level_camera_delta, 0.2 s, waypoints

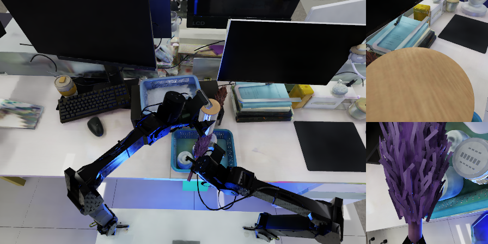R 58 787 293, -39 72 58, 73 62 -29, 3. L 100 654 429, 81 43 40, 45 -1 -89, 66. Camera 953, 2 85 52, 100 -2 0

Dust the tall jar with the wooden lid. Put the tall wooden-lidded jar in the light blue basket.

R499498501501500501497 L500495499501499499459
